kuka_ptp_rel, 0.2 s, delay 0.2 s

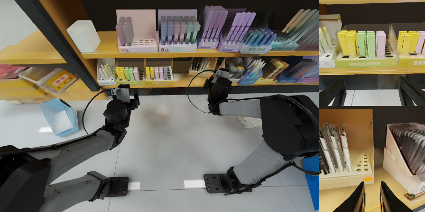R joints 4 109 51 53 23 1, 519 -307 55, 94 -33 -7, -33 -94 1, 22. L joints -22 84 28 52 -22 -1, 402 182 72, 100 1 -8, 0 -100 -1, 70. Camera 51 35 468, 55 -2 -84, -3 -100 0

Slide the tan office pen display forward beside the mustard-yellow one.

R: PTP_REL {A1 -1.33, A2 2.77, A3 5.50, A4 -4.22, A5 -1.35, A6 0.49}
R: GRIP(23.1)
L: GRIP(70.4)
